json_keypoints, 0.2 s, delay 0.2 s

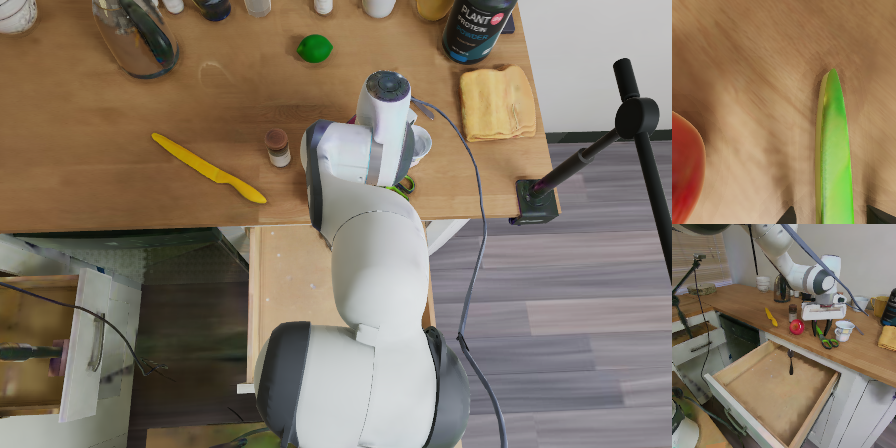R 644 -142 553, 0 0 -100, 70 -72 0, 43. Camera 241 -32 1456, 30 -3 -95, -4 -100 2
{"arm": {"points": [643.4, -142.1, 673.1, 621.5, -119.3, 553.1, 665.7, -164.5, 553.1]}}

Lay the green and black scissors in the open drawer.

{"arm": {"points": [642.3, -143.1, 672.6, 621.7, -121.6, 552.6, 663.3, -164.2, 552.6]}}
